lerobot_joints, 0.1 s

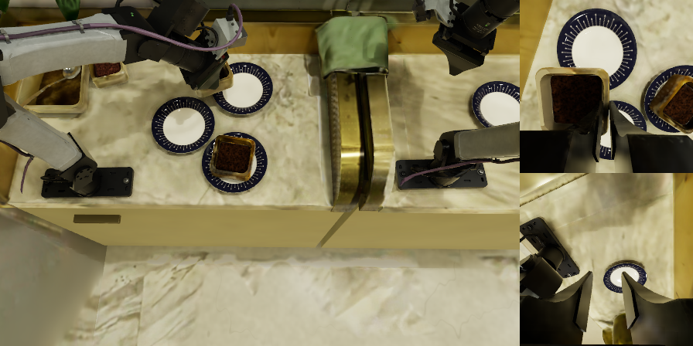R joints 3 70 71 -87 -12 -65, 178 -387 190, 8 22 -97, 93 -37 -1, 39. L joints -52 84 57 -27 10 11, 197 107 109, 21 -56 -80, -92 -39 2, 9. Camera -287 16 830, 35 -1 -94, -2 -100 0
{"right_j1.pos": 2.6, "right_j2.pos": 69.6, "right_j3.pos": 71.3, "right_j4.pos": -86.5, "right_j5.pos": -12.4, "right_j6.pos": -64.7, "right_grip.pos": 45, "left_j1.pos": -52.3, "left_j2.pos": 84.1, "left_j3.pos": 57.1, "left_j4.pos": -27.2, "left_j5.pos": 10.0, "left_j6.pos": 11.1, "left_grip.pos": 10}

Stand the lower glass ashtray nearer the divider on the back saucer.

{"right_j1.pos": 2.6, "right_j2.pos": 69.6, "right_j3.pos": 71.3, "right_j4.pos": -86.5, "right_j5.pos": -12.4, "right_j6.pos": -64.7, "right_grip.pos": 46, "left_j1.pos": -56.1, "left_j2.pos": 91.9, "left_j3.pos": 62.7, "left_j4.pos": -23.5, "left_j5.pos": 10.2, "left_j6.pos": 12.2, "left_grip.pos": 0}
